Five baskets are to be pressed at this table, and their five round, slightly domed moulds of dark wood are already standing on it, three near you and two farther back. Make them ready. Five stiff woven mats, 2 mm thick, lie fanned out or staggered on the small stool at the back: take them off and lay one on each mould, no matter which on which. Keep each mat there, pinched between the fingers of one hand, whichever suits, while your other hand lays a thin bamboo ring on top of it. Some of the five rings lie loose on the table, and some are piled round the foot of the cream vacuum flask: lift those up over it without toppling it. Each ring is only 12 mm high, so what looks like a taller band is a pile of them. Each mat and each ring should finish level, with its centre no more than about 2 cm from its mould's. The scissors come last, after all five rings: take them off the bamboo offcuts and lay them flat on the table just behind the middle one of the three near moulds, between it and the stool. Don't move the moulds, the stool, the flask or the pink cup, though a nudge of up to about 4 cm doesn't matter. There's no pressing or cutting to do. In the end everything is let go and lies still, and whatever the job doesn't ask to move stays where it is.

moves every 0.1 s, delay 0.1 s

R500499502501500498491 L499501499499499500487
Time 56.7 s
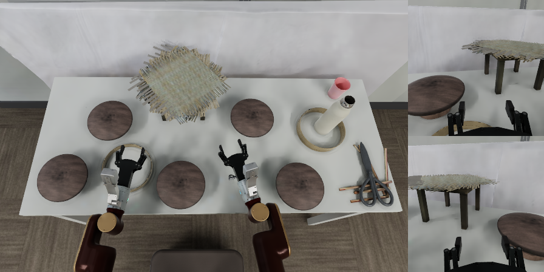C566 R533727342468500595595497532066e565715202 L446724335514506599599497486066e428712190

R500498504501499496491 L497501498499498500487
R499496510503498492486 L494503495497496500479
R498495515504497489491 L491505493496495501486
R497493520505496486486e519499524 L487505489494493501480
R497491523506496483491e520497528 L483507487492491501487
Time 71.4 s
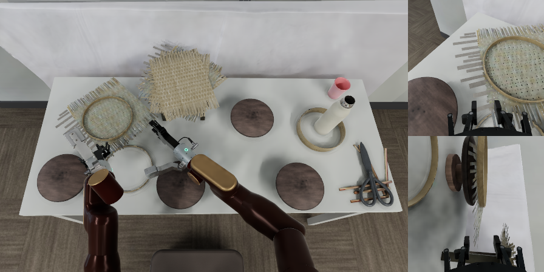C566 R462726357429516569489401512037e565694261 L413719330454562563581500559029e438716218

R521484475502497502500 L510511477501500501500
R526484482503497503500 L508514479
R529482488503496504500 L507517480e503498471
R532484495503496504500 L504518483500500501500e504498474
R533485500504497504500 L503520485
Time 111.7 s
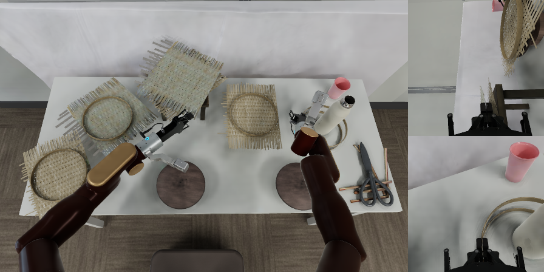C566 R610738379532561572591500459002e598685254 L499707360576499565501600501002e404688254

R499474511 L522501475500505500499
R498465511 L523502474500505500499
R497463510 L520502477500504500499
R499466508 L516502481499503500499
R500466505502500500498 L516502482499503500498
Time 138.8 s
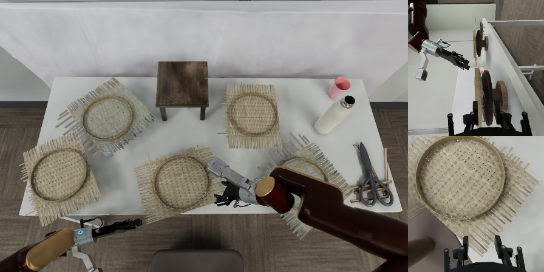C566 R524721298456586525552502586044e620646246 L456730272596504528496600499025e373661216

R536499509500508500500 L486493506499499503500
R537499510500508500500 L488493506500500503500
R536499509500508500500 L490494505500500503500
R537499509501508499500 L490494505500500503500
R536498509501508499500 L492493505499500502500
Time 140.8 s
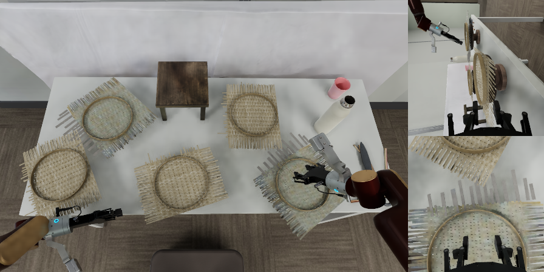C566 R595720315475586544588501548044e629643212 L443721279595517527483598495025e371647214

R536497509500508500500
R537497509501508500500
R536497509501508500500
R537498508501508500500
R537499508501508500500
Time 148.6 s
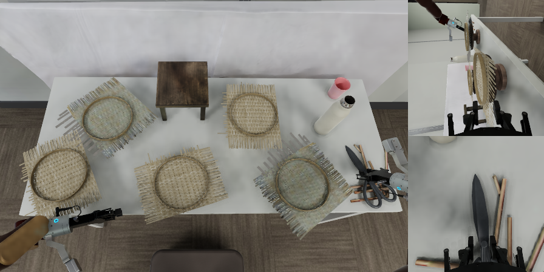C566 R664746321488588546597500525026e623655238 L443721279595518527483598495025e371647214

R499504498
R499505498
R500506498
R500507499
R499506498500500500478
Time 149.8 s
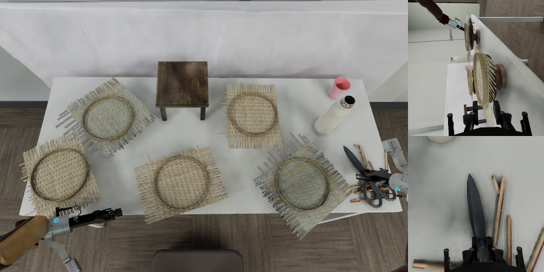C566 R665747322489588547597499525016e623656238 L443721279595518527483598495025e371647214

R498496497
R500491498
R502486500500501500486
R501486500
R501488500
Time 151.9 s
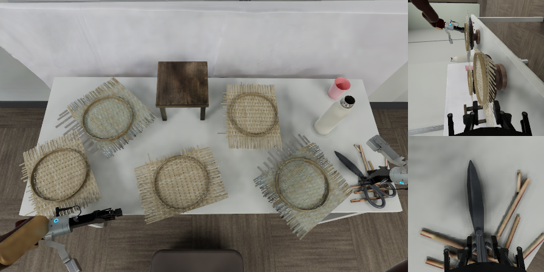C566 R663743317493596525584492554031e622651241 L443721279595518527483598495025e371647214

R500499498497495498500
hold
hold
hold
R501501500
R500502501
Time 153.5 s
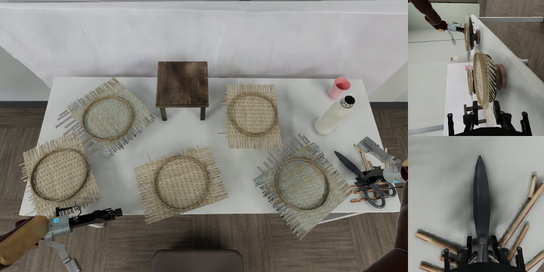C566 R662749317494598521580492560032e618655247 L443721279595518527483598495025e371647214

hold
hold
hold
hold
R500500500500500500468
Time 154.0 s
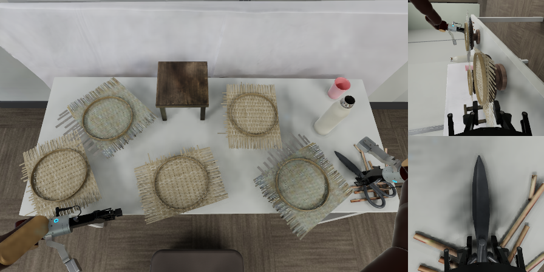C566 R662749318494598521580492560032e618656248 L443721279595518527483598495025e371647214

R500500500500500500468
R500500500500500500481
R500500500500500500484
R500500500500500500484
R500500500500500500484
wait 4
R500499500
R500498500
R500495500
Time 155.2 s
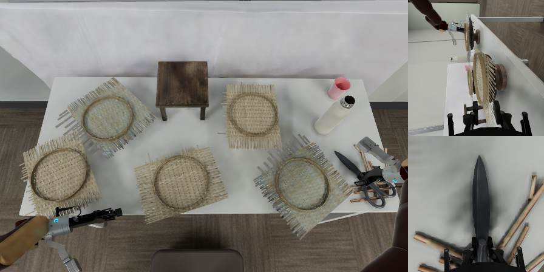C566 R662749318494598521580492560016e618656248 L443721279595518527483598495025e371647214

R501491500
R502488500
R502486500
R502486500
R502487500
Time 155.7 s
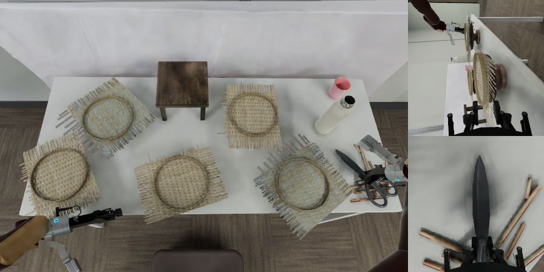C566 R662745318493598521580492560016e619653246 L443721279595518527483598495025e371647214

R501492500
R501497500
R502499499
R502499499
R502499499
R502499499
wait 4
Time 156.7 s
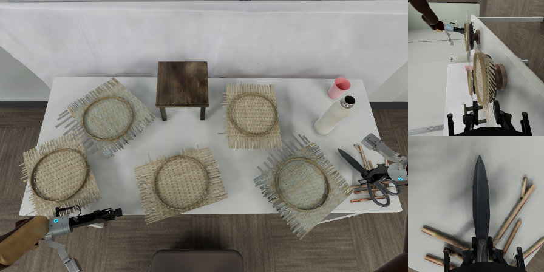C566 R662742318494598521580492560016e621651244 L443721279595518527483598495025e371647214

R496496502500499500490
R492492504501497500490
R482484509502494501490
R476477511503493501490
R470473515504491502490
R470472515504491502490
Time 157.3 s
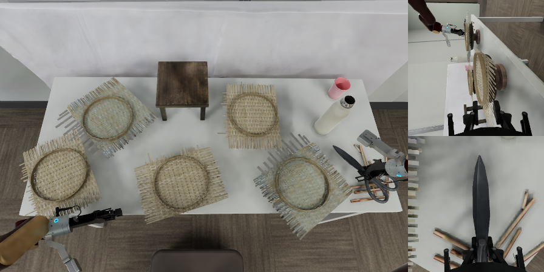C566 R655736320491597523575491566016e623647240 L443721279595518527483598495025e371647214

R469473515504491502490
R470473515504491502490
R469476514504492502490
R469478514504493502490
R467482512503493502490
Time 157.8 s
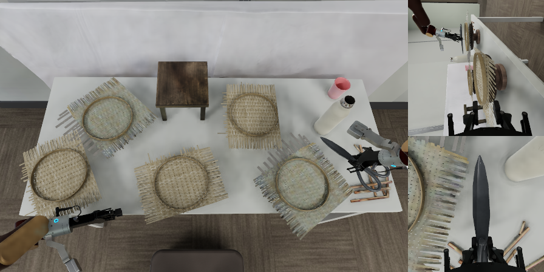C566 R640724326485595526565489576016e625642236 L443721279595518527483598495025e371647214

R466485511503493502490
R464489510503493501490
R464492509502494501490
R462493509502494502490
R462493510502494502490
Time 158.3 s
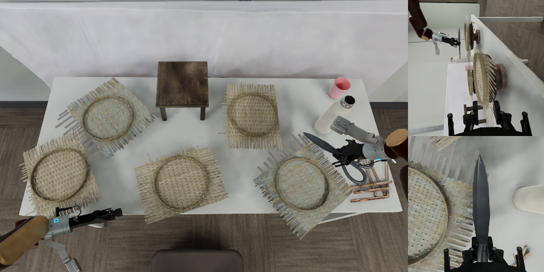C566 R623719330480594528557488582016e625641235 L443721279595518527483598495025e371647214

R462494509502493501490
R462494509503493501490
R461494509502494502490
R461493509502494502490
R461493509502493502490
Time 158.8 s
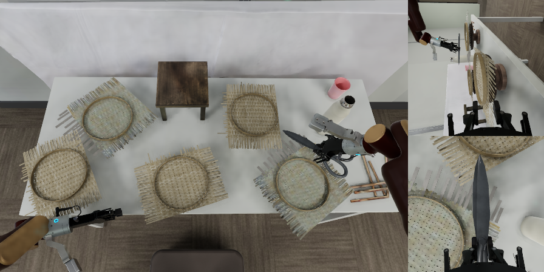C566 R605716334475593528548487587016e624641237 L443721279595518527483598495025e371647214

R462494509502494502490
R462494509502494502490
R462494508502494502490
R462495508502494502490
R462495507501494502490
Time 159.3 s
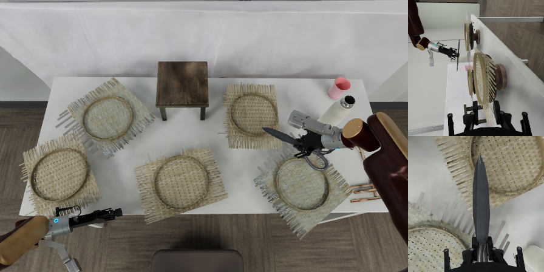C566 R587714337470591528540485590016e622640242 L443721279595518527483598495025e371647214

R462495507501494502490
R462495508502494502490e493506514
R461495507502493502490e492507514
R460495507501493502490
R461495507501494502490
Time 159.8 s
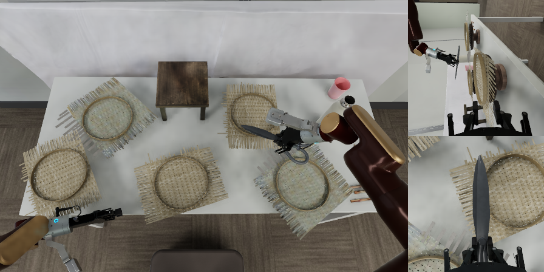C566 R569712340464590527531484594016e619642248 L443721279595518527483598495025e371647214

R462495507501494502490
R463496507501495502490
R462496508502495503490
R462496508502496503490
R462497507502496503490
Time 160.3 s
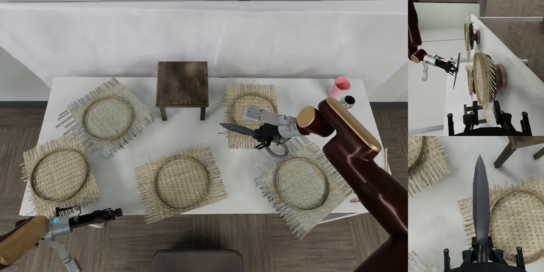C566 R551710343459588525523483596016e613642256 L443721279595518527483598495025e371647214

R462498507502497503490
R463499507501497503490
R462499506501498504490e486512514
R461499507502499504490e487514513
R461500506502498504490
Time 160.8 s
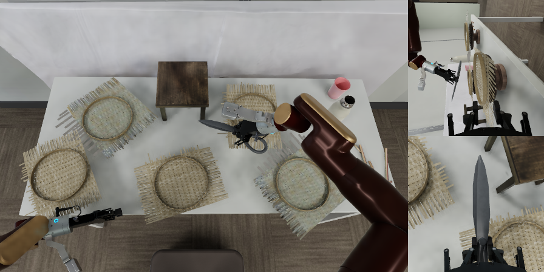C566 R533710347454585526520481596016e606645264 L443721279595518527483598495025e371647214

R461499506502498504490
R462499506502498504490
R462499506502498504490
R462499506502499504490
R462499506501499504490
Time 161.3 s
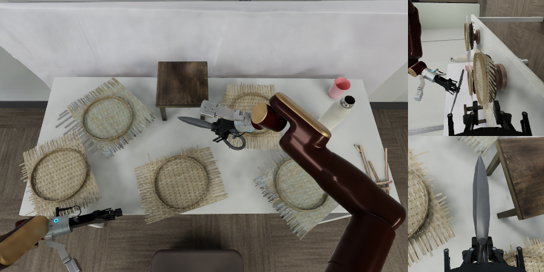C566 R515710350449581528519479596016e598649270 L443721279595518527483598495025e371647214

R461499506501498504490
R461499507502498504490
R462499506502498505490e478514510
R463499505502499504490e478514509
R476499503501499503490
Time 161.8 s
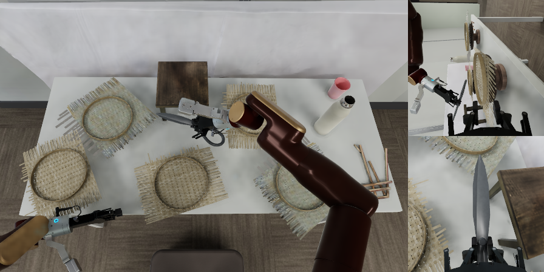C566 R497710353443577529518477596016e589653275 L443721279595518527483598495025e371647214

R479499502500499503490
R480499505501500503490
R481498501
R484498501
R485498503500499502490
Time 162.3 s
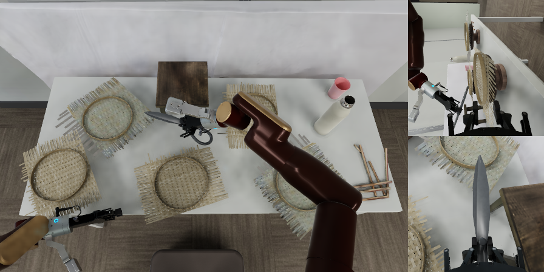C566 R488710354441575530518476595016e582656278 L443721279595518527483598495025e371647214

R486498501
R488498501501499502490
R489498501
R488498501
R489498501
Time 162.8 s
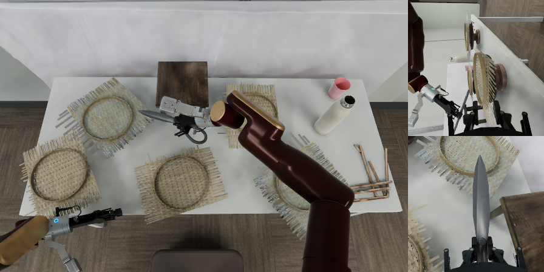C566 R483710355440574530518476595016e579656279 L443721279595518527483598495025e371647214

R490498501501499502490
R490498502
R492499501
R494498500
R496498500
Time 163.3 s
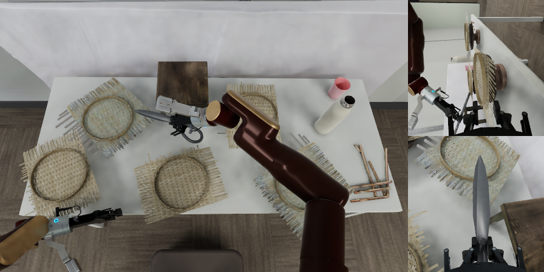C566 R480710355439573530518476595016e576657280 L443721279595518527483598495025e371647214

R497498500
R497498500
R497498500
R497499499
R498499499
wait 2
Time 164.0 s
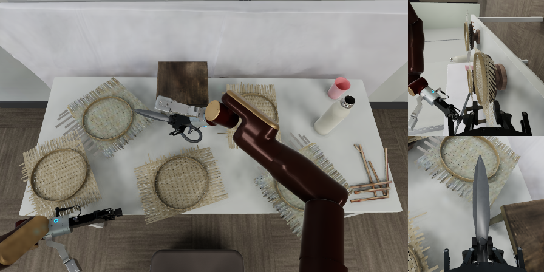C566 R479710356438573530518476595016e576657280 L443721279595518527483598495025e371647214

R500503500
R501506500500499501490
R504514500500497500490
R507522501500496498490
R510529502499496496490
R510531501498495494490
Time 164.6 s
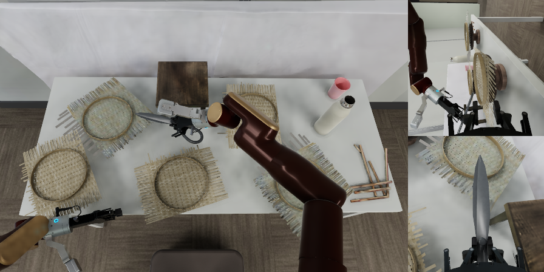C566 R480715356437573527513475596016e575658280 L443721279595518527483598495025e371647214

R513531501498495492490
R515530500497496491490
R516530500496497490490
R516529500496498489490
R514527499495501489490
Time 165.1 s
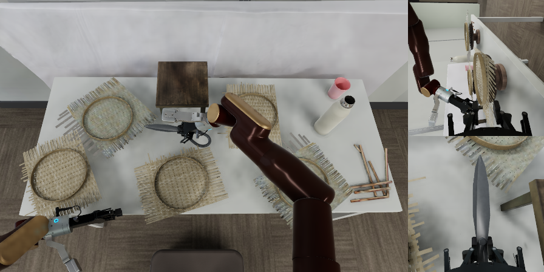C566 R486730355446582518502479598016e568659281 L443721279595518527483598495025e371647214

R512526499494504489490
R509523499493509490490
R506521499492513492490
R503513499495509496490
R501511498495510497490
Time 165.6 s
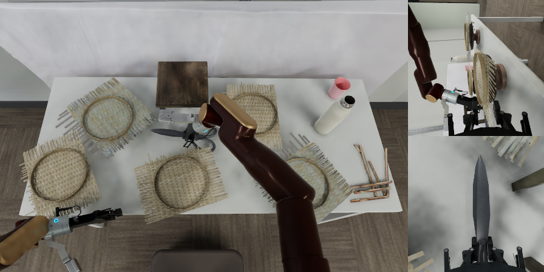C566 R490741355462591514511489599016e557660281 L443721279595518527483598495025e371647214

R502512498495513497490
R499510497496510498490
R500508497496508498490
R501507498497509498490
R500508497497509499490e496509497
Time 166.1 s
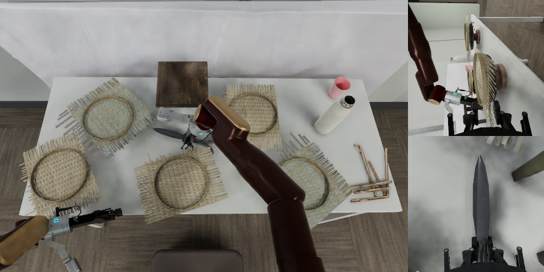C566 R491746354468594514528495596016e552663281 L443721279595518527483598495025e371647214

R500505497498506499490
R499505496497506500490
R500506496497507499490
R500506497498506499490
R500503498
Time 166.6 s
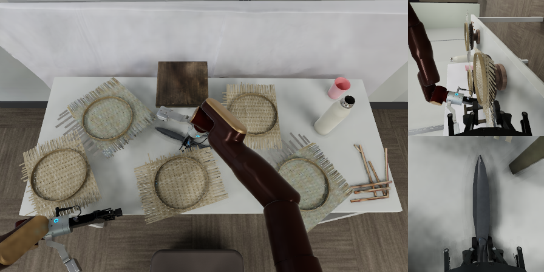C566 R490749353472595514539498592016e551665280 L443721279595518527483598495025e371647214

hold
hold
R503501500
R503501500
hold
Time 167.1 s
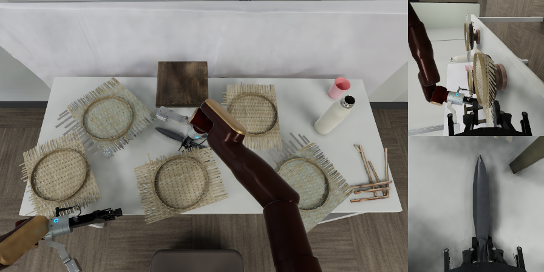C566 R490749352472595514541499591016e550666280 L443721279595518527483598495025e371647214

hold
hold
hold
R500500500500500500505
hold
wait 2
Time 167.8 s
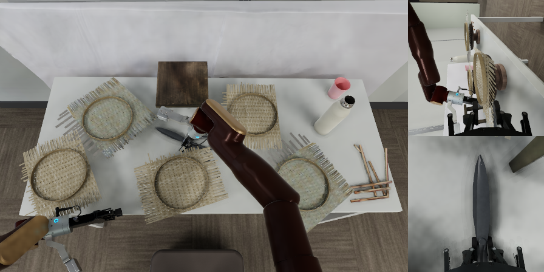C566 R490749352472595514541499591016e551666280 L443721279595518527483598495025e371647214

hold
R500500500500500500514
R500500500500500500505
hold
hold
hold
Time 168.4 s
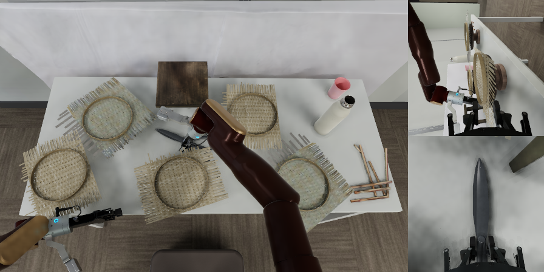C566 R490749352472595514541499591022e551666280 L443721279595518527483598495025e371647214

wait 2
R500500500500500500509
R500500500500500500509
R500496501500500501506
R500492502
R503482503502501503500
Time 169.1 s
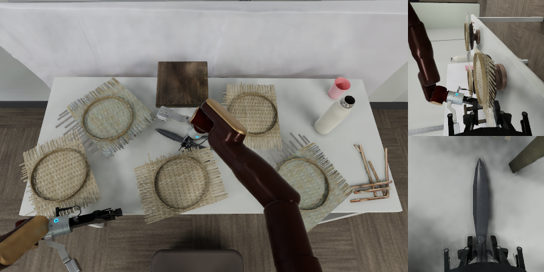C566 R491748352472595514541499591030e552665280 L443721279595518527483598495025e371647214

R504473503502501504500
R511462503503501506500
R512453503504501507500
R519448501505502508500
R520445498506503509500
